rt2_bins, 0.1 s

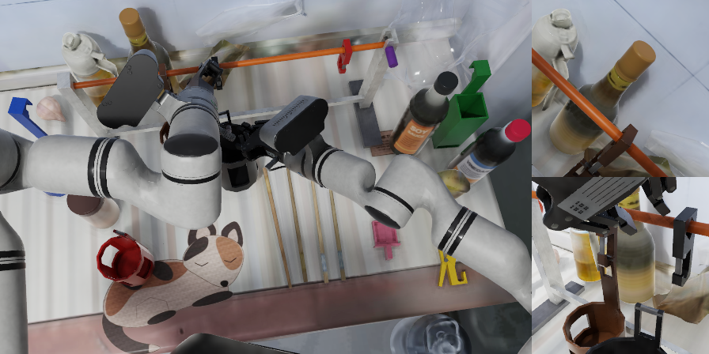R 459 112 135, 40 71 -58, 84 -53 -7, 5. L 488 189 238, 68 25 -69, 70 -50 51, 24. Camera 137 6 892, 31 7 -95, 21 -98 0

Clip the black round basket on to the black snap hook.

0 133 131 127 127 128 129 255 126 122 127 152 135 107 154
